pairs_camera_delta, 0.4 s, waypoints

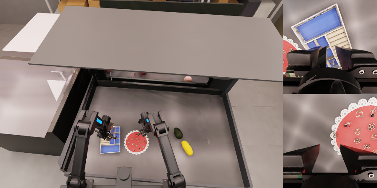R 49 312 1330, 0 53 85, -86 44 -27, 46. L -266 339 1262, -3 58 81, -94 -29 17, 29. Camera 1344, 2 -57 -82

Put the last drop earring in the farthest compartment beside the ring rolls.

R: position x=-3 y=+27 z=+21 rotation rx=-2.7 ry=-0.2 rz=-1.8 grip=-1 | L: position x=+0 y=+0 z=+0 rotation rx=-0.5 ry=+0.3 rz=+0.4 grip=+1
